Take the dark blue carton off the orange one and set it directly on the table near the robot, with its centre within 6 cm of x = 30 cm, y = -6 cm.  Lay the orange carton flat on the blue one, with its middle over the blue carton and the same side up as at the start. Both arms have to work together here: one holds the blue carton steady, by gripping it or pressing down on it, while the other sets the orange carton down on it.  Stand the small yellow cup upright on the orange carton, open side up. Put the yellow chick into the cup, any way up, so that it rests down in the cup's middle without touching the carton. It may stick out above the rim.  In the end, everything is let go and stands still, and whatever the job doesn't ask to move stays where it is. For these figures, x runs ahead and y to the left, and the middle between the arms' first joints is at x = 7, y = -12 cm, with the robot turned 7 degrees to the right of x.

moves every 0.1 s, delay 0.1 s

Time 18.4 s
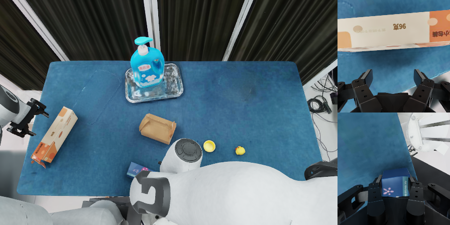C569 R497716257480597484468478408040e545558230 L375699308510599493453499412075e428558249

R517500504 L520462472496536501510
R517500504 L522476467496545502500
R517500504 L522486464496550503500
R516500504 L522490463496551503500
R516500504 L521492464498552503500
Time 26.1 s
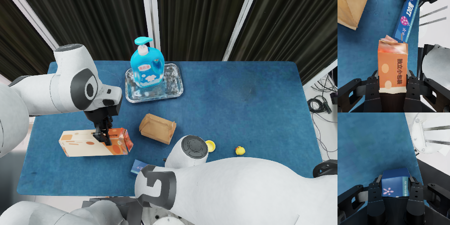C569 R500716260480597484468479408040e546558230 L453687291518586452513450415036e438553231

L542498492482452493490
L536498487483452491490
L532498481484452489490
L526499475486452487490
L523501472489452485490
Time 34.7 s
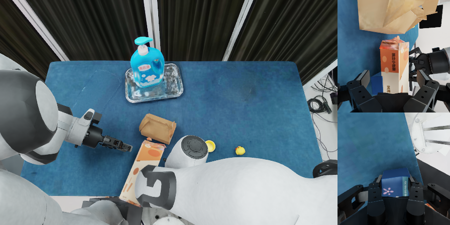C569 R500716260480597484468479408040e546558230 L461699287586544475541410484082e437562258

R500500500500500500532 L442434524511498530500
R501500501500500500525 L444431525515496533500
R504494503500501500517 L458441519515495528500
R506489504500501500509 L471455511513494522500
R512476508501500500500 L488475502509495514500
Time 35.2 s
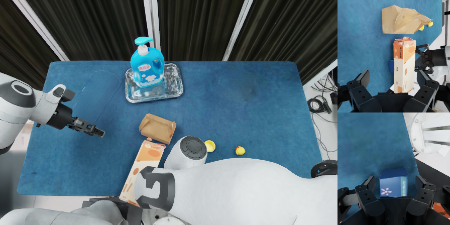C569 R500716259480597484468478408072e546558230 L441680295568571480566429475082e431554228

R519463511501498500500 L498491498505497508500
R533454523504491501500 L502501496502498505500
R546450533506486501500 L502505496501498505500
R562458546510476502500 L501506498501498505500
R572468555512467503500 L500504499501498504500
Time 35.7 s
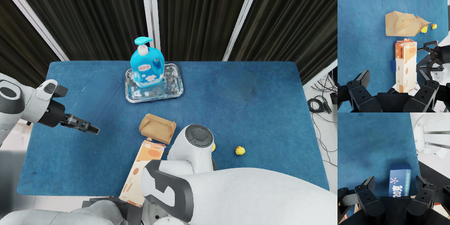C569 R505705268480597485480481404072e553554221 L439675296563576484571435472082e430554215

R581484557513460504500 L500503499501498504500
R585495555512456505500 L500503499501498504500
R578509546510457506500 L500503499501498504500
R569519539508460507500 L500503499501498504500
R549528527505468505500 L500503499501498504500
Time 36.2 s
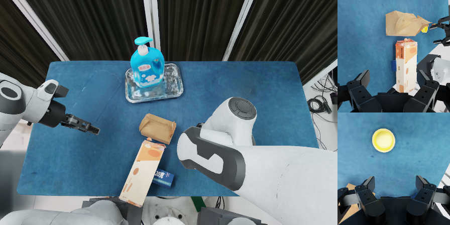C569 R532702288479597491529498404072e560554221 L439675296563576484571435472082e430554215

R534534520504476504500 L500503499501498504500
R519532512502485502500 L501502499501498503500
R509527507501491501500 L502500499
R505517506501495501500 L502498499
R505508506502497501500 L502498500
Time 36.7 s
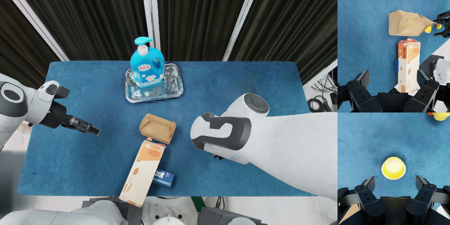C569 R539712291478597488547500412072e560556234 L438676295561578485573437474082e430554214

R504503506 L501498500
R504500506
R504499505
R505499504
R505499504
R505499504
R505499504
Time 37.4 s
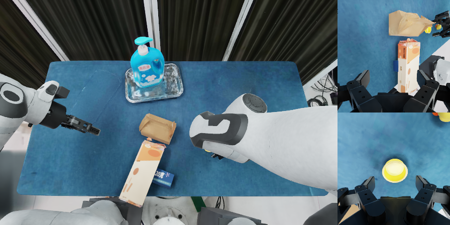C569 R539713291478597488548500412072e560557236 L439676295561578486574438473082e430554213

R505499504
R505499504
R505499503
R504499502
R504500501
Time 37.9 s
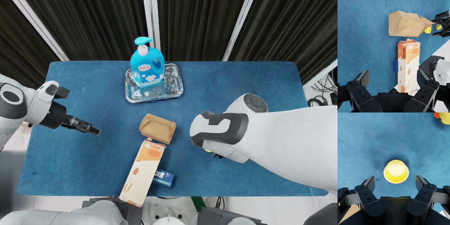C569 R539713292477597489548502413072e560557236 L439676295561578486574438473082e430554212

R502500500
hold
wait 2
R501502499
R501505500
R502510500
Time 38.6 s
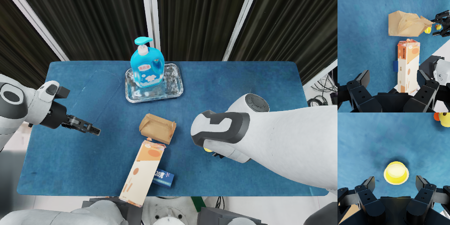C569 R540713292477597490548502413072e560557237 L439676295561578486574438473082e430554212

R503516499
R503517499
R502516500
R500511502499500499460
R499506503499500499460
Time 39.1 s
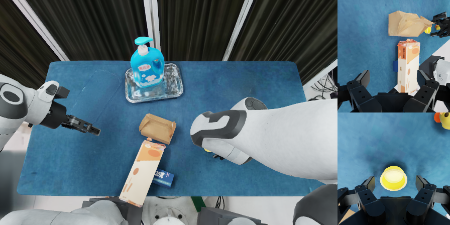C569 R541717291478597490548502413069e559559241 L439676295561578486574438473082e430554212

R499503504500500500460
R499501503500500500460
R499501502500500500460
R499501502500500500460
R499501502500500500460
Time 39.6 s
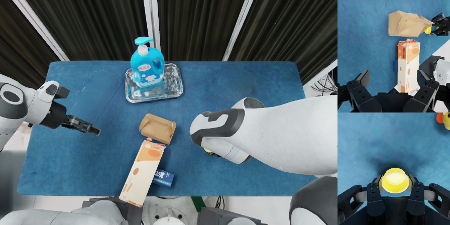C569 R541718292478597490548502412044e559559242 L439676295561578486574438473082e430554212

R499501502500500500460
R499501502
R499501502
hold
hold
R500496500
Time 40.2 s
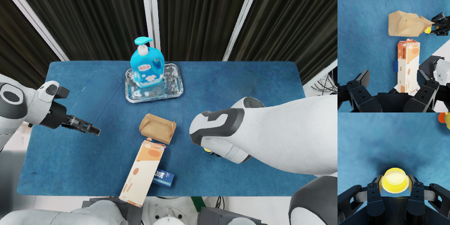C569 R540718293478597490549502413044e559559241 L439676295561578486574438473082e430554212

R501491499
R495479498499499500490
R490467496499498500490
R475453490499495500490
R462443484499492500490
R445441473500488499490
R435443464500485498490
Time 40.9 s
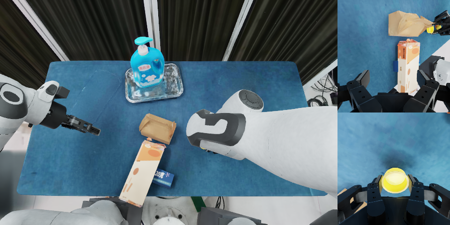C569 R533709293477597488554503416044e559557234 L439676295561578486574438473082e430554212

R430451456500483498490
R431459451499482497490
R432469452499482497490
R432477456499482497490
R434487461499483497490
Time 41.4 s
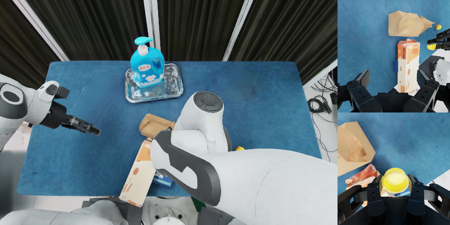C569 R500694278480597484574504433044e556554217 L439676295561578486574438473082e430554212

R436496465499483497490
R449508473499486496490
R459518479498489496490
R476524489498494496490
R488526496499497497490
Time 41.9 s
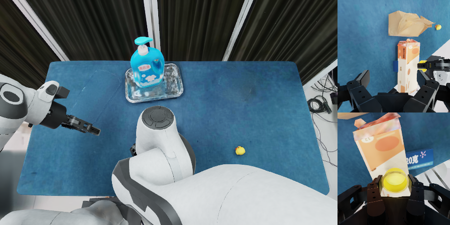C569 R480695267484597480585504448044e552555220 L439676295561578486574438473082e430554212

R497521500
R501514501
R502506501501500497525
R502501501501500498525
R503499501501500498525
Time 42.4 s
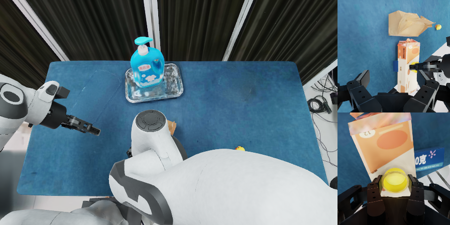C569 R478700267484596478586503449050e548556227 L439676295561578486574438473082e430554212

R503500501501501498518
R504500500501501497510
R504500500
R504500500
R504500500
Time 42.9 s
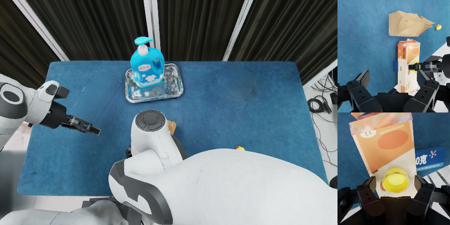C569 R478700267484596478586503449068e548556227 L439676295561578486574438473082e430554212

R504499500
R503499500
R503499500
R502499500
R502499499
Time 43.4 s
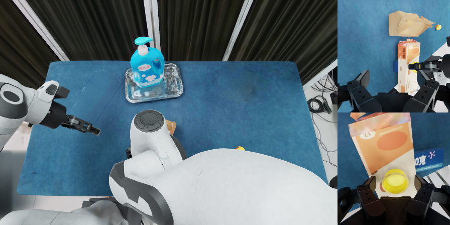C569 R479700267485597479585502448068e548556227 L439676295561578486574438473082e430554212

R502499499
R502499499
R502499499
R502499499
R502499499
R502499499
R502499499
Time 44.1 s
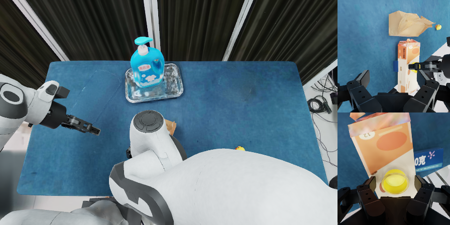C569 R479700267486597479585501448068e548556227 L439676295561578486574438473082e430554212

R502499500
R502499500
R501499499
R501499499
R501499499
R501499499
R501493499
R501487499
R507476500500498500500
R514466502500496500500
R532463507500492501488
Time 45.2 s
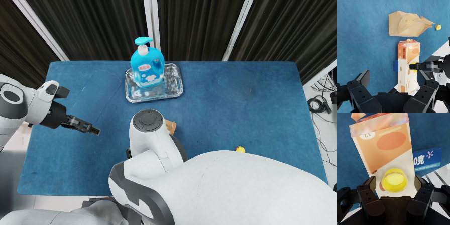C569 R480697267487597479586500448068e550556224 L439676295561578486574438473082e430554212

R550464511501487501488
R572475518501482501491
R588485523501479501500
R594495529500476501500
R593501533500475501500
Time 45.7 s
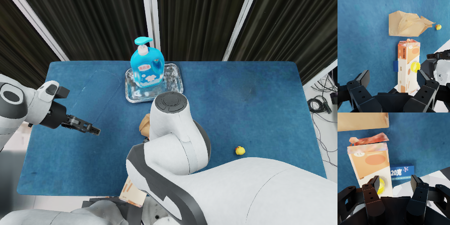C569 R498689275490597478593501463056e557553215 L439676295561578486574438473082e430554212

R590506535499475501500
R587509535499475501500
R586512529498476501500
R586517523498476501500
R587521512497477502500
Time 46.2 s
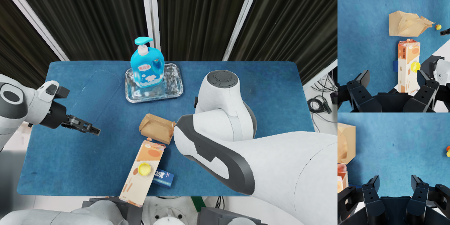C569 R536691290498597478600500493056e562553217 L439676295561578486574438473082e430554212

R588524504497477502500
R581529495498479502500
R574533489499480502500
R554536486500484502500
R537537485500487502500
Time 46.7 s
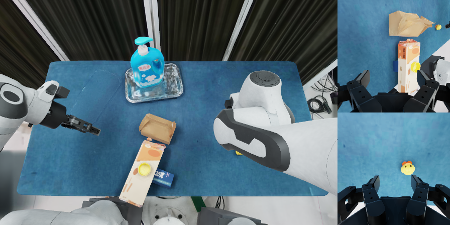C569 R566700290504597475599500516056e566554224 L439676295561578486574438473082e430554212

R519532489500491502500
R509527492500494502500
R504518497500496502500
R503511499501497502500
R503507500501497502500
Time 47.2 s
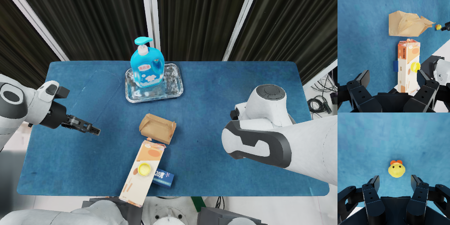C569 R571708287505597475598500521056e567555230 L439676295561578486574438473082e430554212

R503504501501497502500
R503504500501497502500
R503504500501497502500
R503504500501498502500
R503504500501498502500
R503504500
R503504500
R503504500
R503504499
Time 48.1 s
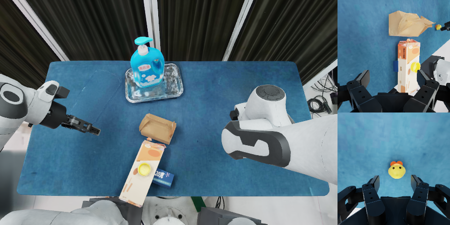C569 R571708287505597475598501522056e567555230 L439676295561578486574438473082e430554212

R503504499
R501503498
R500502499
R499502499
hold
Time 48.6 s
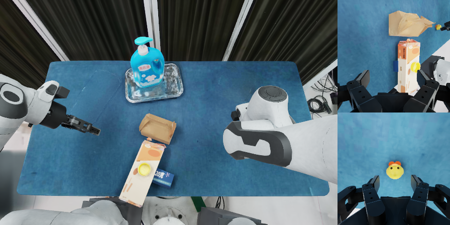C569 R572709287504597476597501523056e567555231 L439676295561578486574438473082e430554212

hold
hold
hold
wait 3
R498500501
hold
